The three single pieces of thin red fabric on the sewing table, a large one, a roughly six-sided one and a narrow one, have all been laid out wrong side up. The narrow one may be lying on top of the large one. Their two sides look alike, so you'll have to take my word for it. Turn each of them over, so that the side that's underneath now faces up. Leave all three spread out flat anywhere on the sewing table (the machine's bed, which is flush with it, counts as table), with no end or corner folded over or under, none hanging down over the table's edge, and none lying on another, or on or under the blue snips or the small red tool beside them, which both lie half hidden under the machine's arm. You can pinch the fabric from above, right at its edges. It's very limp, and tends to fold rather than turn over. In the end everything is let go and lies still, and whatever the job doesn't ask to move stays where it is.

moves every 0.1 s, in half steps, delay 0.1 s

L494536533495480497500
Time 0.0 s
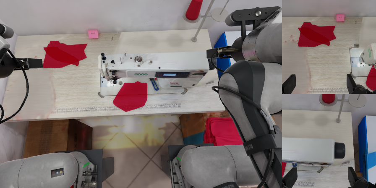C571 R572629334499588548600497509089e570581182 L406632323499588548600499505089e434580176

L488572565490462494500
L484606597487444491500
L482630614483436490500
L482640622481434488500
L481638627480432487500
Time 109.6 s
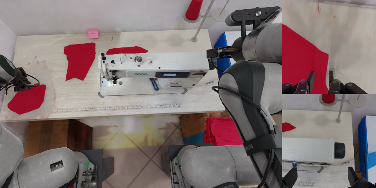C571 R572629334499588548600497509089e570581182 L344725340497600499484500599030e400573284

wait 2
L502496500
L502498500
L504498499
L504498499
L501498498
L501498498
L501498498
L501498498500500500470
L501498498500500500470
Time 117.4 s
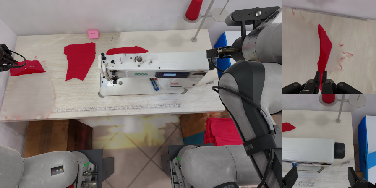C571 R572629334499588548600497509089e570581182 L346692353499597522485478596009e409561266

L509548415527504508492
L501544425521504509492
L494526454517504510492
L490534447519504510492
L486530454515502511492
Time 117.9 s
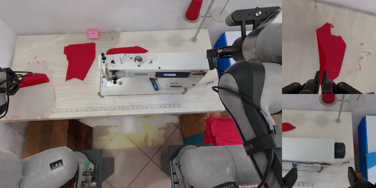C571 R572629334499588548600497509089e570581182 L349704336500593537484463592009e408559262

L485548436515502511492
L485540450511502510492
L487546443518502508492
L490532461518502506492
L489536449530502505492
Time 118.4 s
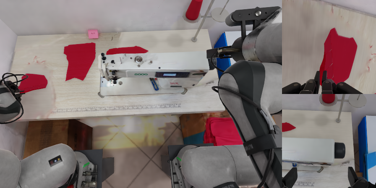C571 R572629334499588548600497509089e570581182 L349710326498589545485455588009e405560262

L487534443534502506492
L487534433538502505492
L485534432533500506492
L484532438527500508492
L484522463517498508492
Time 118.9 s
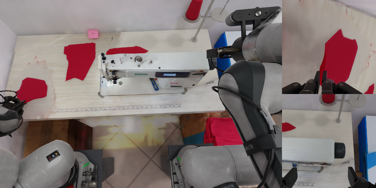C571 R572629334499588548600497509089e570581182 L349717313500577563485437576009e398561260

L485514483508500508492
L487508499504500507492
L487504505502500508492
L486504503502498508492
L486504503500498508492
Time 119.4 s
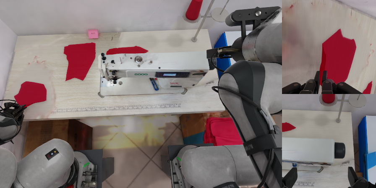C571 R572629334499588548600497509089e570581182 L349718309500574567485433573009e395562259

L488504503500500506492
L492506502
L494504501
L494504501
L496504501
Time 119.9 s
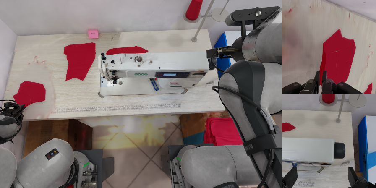C571 R572629334499588548600497509089e570581182 L348719309497573568487432573009e394563260

hold
hold
hold
hold
hold
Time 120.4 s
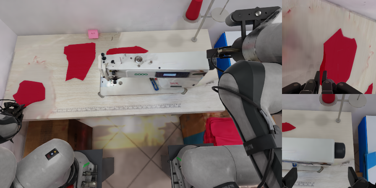C571 R572629334499588548600497509089e570581182 L348719310497574568487433573009e394563260

hold
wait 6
L518496499501500498492
L535496499500500494492
L551496499500498492492
L563494496501498489492
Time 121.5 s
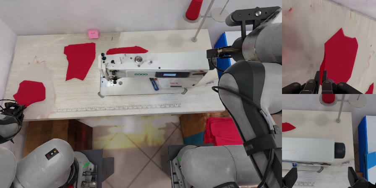C571 R572629334499588548600497509089e570581182 L348720310498574567487433573009e394563260

L569490497501498489492
L572484498503498489492
L556482500502498491492
L538482503502498493492
L524482504503496495492
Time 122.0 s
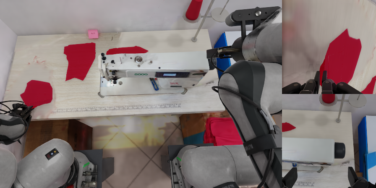C571 R572629334499588548600497509089e570581182 L358721308502574567484434574009e396562260

L516484504
L516486504
L516488504
L513488503
L509490502
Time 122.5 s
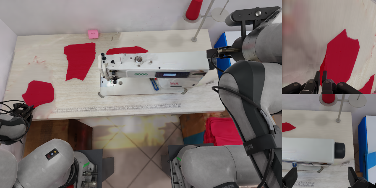C571 R572629334499588548600497509089e570581182 L360720309502574567483434573009e397561258

L502494500
L498498499
L495500497
L495502497
L498504499
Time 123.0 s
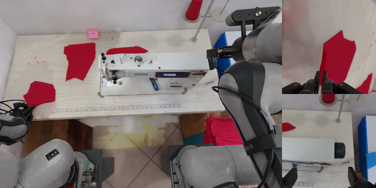C571 R572629334499588548600497509089e570581182 L361718309502573568482433572009e399560257

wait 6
L500506498
L499508496
L500512494
L500514492
L498514492
L498514492
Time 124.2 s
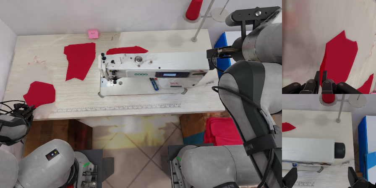C571 R572629334499588548600497509089e570581182 L361719308502574567481434573009e398561258

L497510495502502501522
L498506499502502501522
L496504501503502503521
L497502503505502503511
L495500503
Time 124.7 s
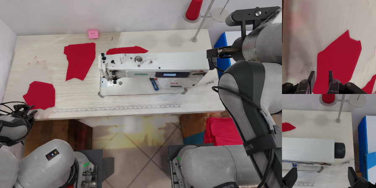C571 R572629334499588548600497509089e570581182 L361721307502575567481435574030e397561259

L497500503
L497500505
L497500503
L497500503
L496500501
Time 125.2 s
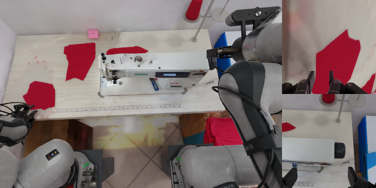C571 R572629334499588548600497509089e570581182 L361721307502574568482434573030e397561259

hold
hold
L502476485494500500500
L505452470489500499500
L502420475485500498500
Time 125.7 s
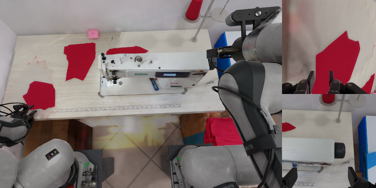C571 R572629334499588548600497509089e570581182 L360721307502574568482434573030e398561258

L500392484481500497500
L495368505479500497500
L493356522477500500500
L492352533477498500500
L491354535478498502500
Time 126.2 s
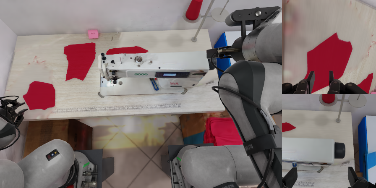C571 R572629334499588548600497509089e570581182 L357705307506581558481444580030e410555245

L497394519484496502500
L499436504489494505500
L504472491493494506500
L506494484493496504500
L504498484493498504500
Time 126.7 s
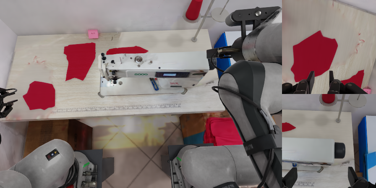C571 R572629334499588548600497509089e570581182 L356689312506584554481448583030e422553233

L501496487493498504500
L500492494495498505500
L500490498
L502492500
L502496500
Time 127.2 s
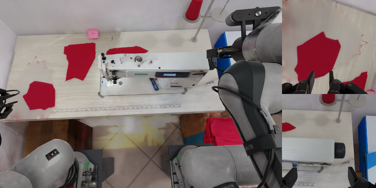C571 R572629334499588548600497509089e570581182 L356689311504586551481451585030e423553232

hold
hold
hold
hold
hold
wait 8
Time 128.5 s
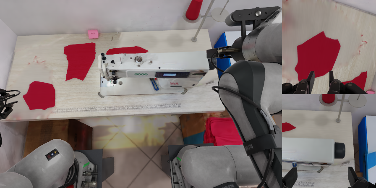C571 R572629334499588548600497509089e570581182 L356689310504586551481451585030e424553231

hold
L497500503
L497498503
hold
hold
hold
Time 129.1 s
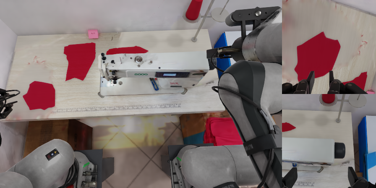C571 R572629334499588548600497509089e570581182 L356689311504586551481451585030e424553231

done
